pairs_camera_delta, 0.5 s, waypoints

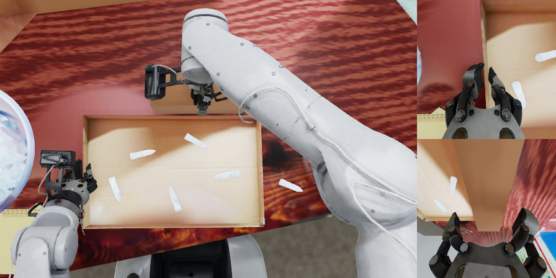R -16 -120 750, -5 12 99, -1 -99 12, 120. L -318 76 810, -3 -54 84, 100 2 5, 9. Camera 850, 5 -12 -99

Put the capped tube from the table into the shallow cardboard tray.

R: position x=+81 y=+72 z=-25 rotation rx=+0.1 ry=-2.1 rz=+7.8 grip=-72 | L: position x=+0 y=+0 z=+0 rotation rx=-0.1 ry=+0.0 rz=+0.0 grip=-9
